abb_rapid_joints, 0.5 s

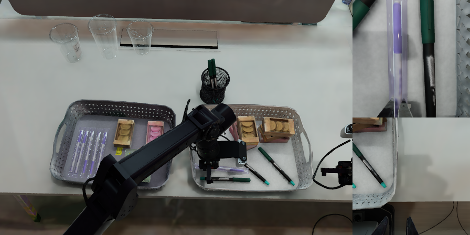R joints -24 72 70 -64 -10 -22, 272 -390 190, 41 1 -91, 1 -100 -1, 15. L joints -47 149 137 -72 15 46, 330 -105 23, -13 -26 -96, -99 7 11, 8. Camera 16 5 870, 49 0 -87, 3 -100 1
T_ROB_R: MoveAbsJ [-24.4,71.7,69.8,-64.1,-10.1,-22.4], vmax, fine, tool0;
T_ROB_R: g_MoveTo 15.4;
T_ROB_L: MoveAbsJ [-46.9,148.6,137.1,-72.0,15.2,46.4], vmax, fine, tool0;
T_ROB_L: g_MoveTo 8.5;

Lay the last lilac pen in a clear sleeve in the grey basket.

T_ROB_R: g_MoveTo 15.1;
T_ROB_L: MoveAbsJ [-46.1,139.2,140.2,-78.1,15.3,47.4], vmax, fine, tool0;
T_ROB_L: g_MoveTo 2.1;
